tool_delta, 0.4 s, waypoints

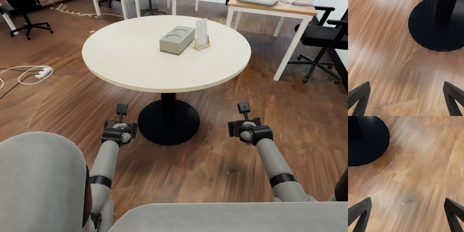R 321 613 534, 10 66 75, 98 -19 4, 89. L -234 619 524, -13 66 74, 98 19 1, 89. Base. Camera 452, 1 72 69, 100 -1 0

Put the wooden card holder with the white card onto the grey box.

R572519436 L571481435500500500499 B500500500
